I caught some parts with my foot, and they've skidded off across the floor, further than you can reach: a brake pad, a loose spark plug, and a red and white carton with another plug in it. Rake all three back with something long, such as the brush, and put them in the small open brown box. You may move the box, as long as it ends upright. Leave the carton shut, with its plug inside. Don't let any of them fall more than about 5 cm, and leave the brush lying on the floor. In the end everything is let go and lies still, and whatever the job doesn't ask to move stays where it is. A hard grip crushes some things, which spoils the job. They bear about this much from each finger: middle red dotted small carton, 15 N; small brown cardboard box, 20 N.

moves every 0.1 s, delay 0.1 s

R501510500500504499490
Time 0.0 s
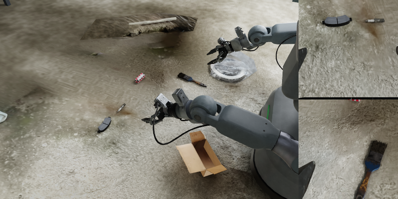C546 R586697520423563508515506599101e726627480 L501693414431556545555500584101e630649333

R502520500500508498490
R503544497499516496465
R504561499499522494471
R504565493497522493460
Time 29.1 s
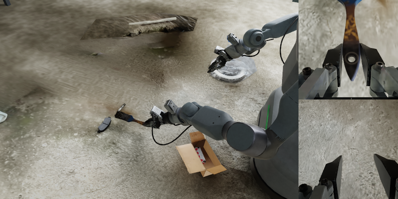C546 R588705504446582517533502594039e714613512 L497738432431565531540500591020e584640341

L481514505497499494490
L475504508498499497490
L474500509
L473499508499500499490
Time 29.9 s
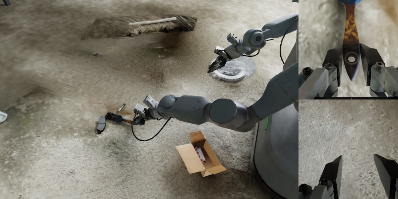C546 R588705504446582517533502594039e714613512 L479743439438573529541498591020e574635362

L471502487
L477502482498497500490
L482502481498494500490
L490503484499491499490
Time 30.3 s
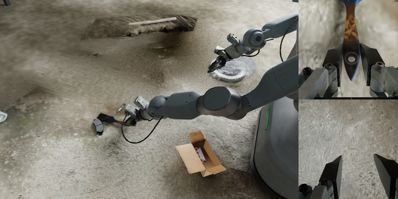C546 R588705504446582517533502594039e714613512 L469743436438574527539499592020e570631371

L494502486499488499490
L496502485499487499490
L497502484499487499490
L496502479499487499490
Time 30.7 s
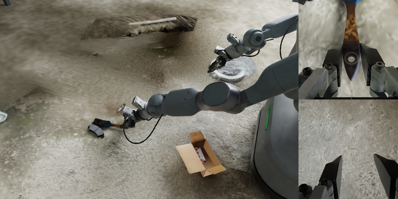C546 R588705504446582517533502594039e714613512 L466743431435575517524499597020e571630375

L496502475499487499490
L496502470499486499490
L497502468499486499490
L498502466499486499490
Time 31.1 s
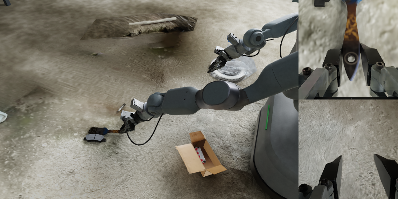C546 R588705504446582517533502594039e714613512 L464743422434575504505499600020e571630377

L499503463499485499490
L501503462499485499490
L503503464499485499490
L504503465500485500490
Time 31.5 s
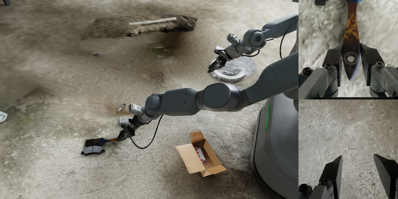C546 R588705504446582517533502594039e714613512 L463742409436576490484499599020e571630376

L506503467500485500490
L509504464499485499490
L511504464499486499490
L513504463499488500490
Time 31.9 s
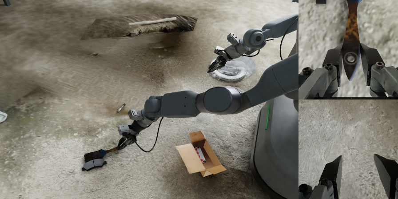C546 R588705504446582517533502594039e714613512 L465743395439576477464499593020e572631373

L516505462499489500490
L519505462500490500490
L520504463500491500490
L522504462499493500490
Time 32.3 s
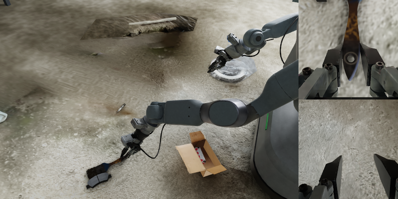C546 R588705504446582517533502594039e714613512 L471744380443575467450499586021e575636363

L523504462500494500490
L525503461500495499490
L527502460500495499490
L526501465500497500490
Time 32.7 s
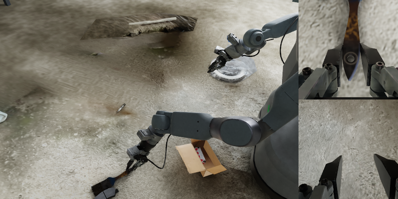C546 R588705504446582517533502594039e714613512 L480744364446575462442500582021e582640348

L525502469500498499490
L521502476
L517501480
L515501483
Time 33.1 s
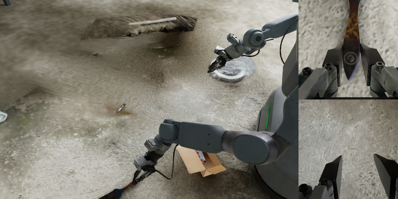C546 R588705504446582517533502594039e714613512 L488744353447576461441500580021e589641335

L514502483
L513502485
L512501486
L508501491
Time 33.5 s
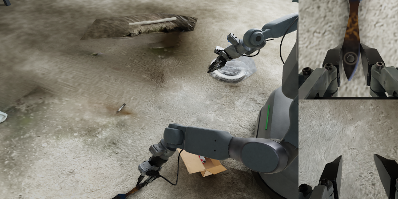C546 R588705504446582517533502594039e714613512 L492744347447576462441499580021e592640329

L505502495
L503502498
L503502498
L503502498
L503502498
L503501498
L502501498
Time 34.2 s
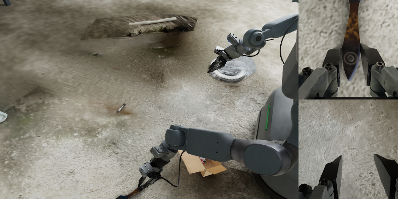C546 R588705504446582517533502594039e714613512 L493744346447576461440500580021e593640327

hold
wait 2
L496493505
L491487511
L487471517499500503490
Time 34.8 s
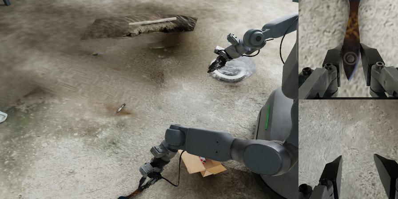C546 R588705504446582517533502594039e714613512 L494744346449576460440501580021e593640327

L486460521498502506490
L483467539498511506490
L482477554499519504490
L484489569500526502490
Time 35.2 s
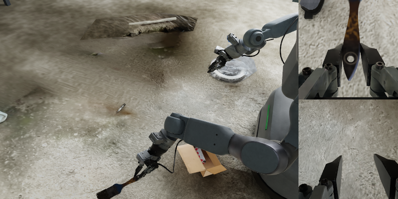C546 R588705504446582517533502594039e714613512 L488732356441572462447501585021e591639328

L483495576501530501490
L484498577500531501490e492500512
L483497575500530502490e490500515
L485500574501529501490
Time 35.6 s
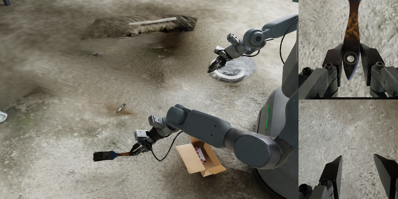C546 R588705504446582517533502594039e714613512 L482730386430571490487500599021e586638331

L484499572500530501490
L483498572500530501490
L484498572500530501490
L485498563499526501490
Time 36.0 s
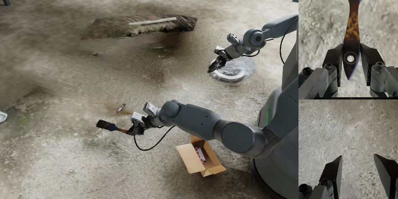C546 R588705504446582517533502594039e714613512 L475730421434570526536499593021e577635341

L486499555499523501490
L489499537499516501490
L491499520499509501490e493496519
L496501508499505500490e499500509
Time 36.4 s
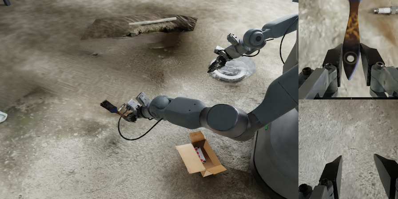C546 R588705504446582517533502594039e714613512 L472730437441569541556500583021e570631350

L499500504
L499498502
L500497504
L500497504
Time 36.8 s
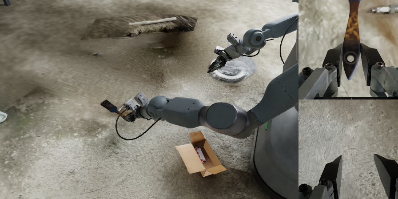C546 R588705504446582517533502594039e714613512 L471731438442570541558500581021e570631352

L500498504
L500499503
hold
hold
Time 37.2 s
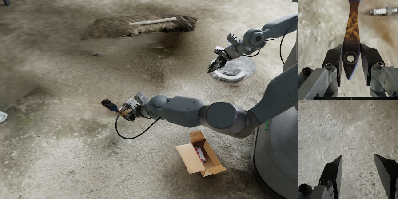C546 R588705504446582517533502594039e714613512 L471730439442570542559500581021e569631353

hold
L501508499498497498490
L503516499496494495490
L504529500495494490490
L502540498493495488490
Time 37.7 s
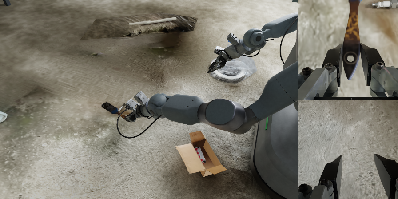C546 R588705504446582517533502594039e714613512 L473735440444574537555500583021e569631358

L501530497494500492490
L504517498495504496490
L504509496497507499490
L508505501499510500490
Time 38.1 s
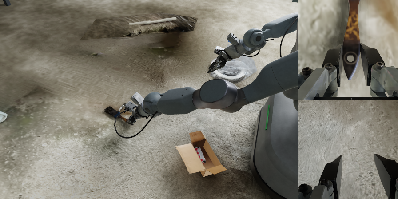C546 R588705504446582517533502594039e714613512 L474744442453581534558499582021e567627375

L509503501499511500490
L510502503499511500490
L511501507500511500490
L511500506500510500490
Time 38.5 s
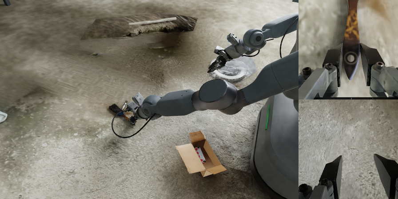C546 R588705504446582517533502594039e714613512 L478745444459582540569499572021e567627373

L510500506499509500490
L511501507499510500490
L512500508500510500490
L511500506500509500490
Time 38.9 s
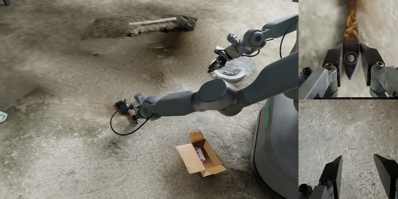C546 R588705504446582517533502594039e714613512 L482745447465582546579500561020e566627371

L511500505499509500490
L512500506499509500490
L513500507500510499490
L513500506500510500490
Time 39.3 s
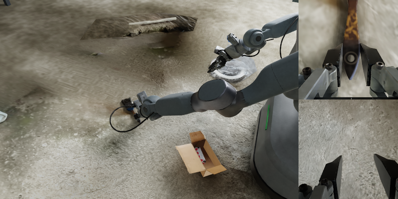C546 R588705504446582517533502594039e714613512 L488745449472582549587499550020e565626370

L512501504499509500490
L515501506500510500490
L515500506500511500490
L516500505499511500490
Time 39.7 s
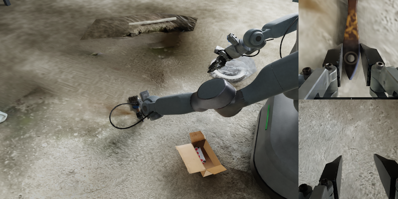C546 R588705504446582517533502594039e714613512 L493745452480582553593499537020e564625370

L515500505499511500490
L517500505500512500490
L517501504500511500490
L518501502499511500490
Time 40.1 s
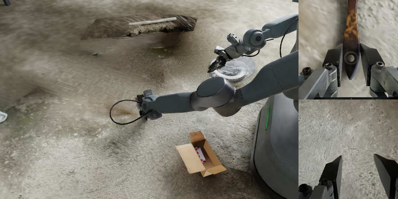C546 R588705504446582517533502594039e714613512 L500745454489583555598499521020e564624370

L518500501499512500490
L518500501500512500490
L518501500500512500490
L518501498499512500490
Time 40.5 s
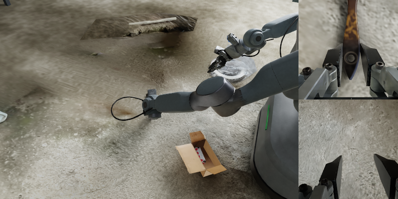C546 R588705504446582517533502594039e714613512 L508745455498583556600499504020e563624369

L517500498499511500490
L517500498500512500490
L518501497500512500490
L517501496499511500490
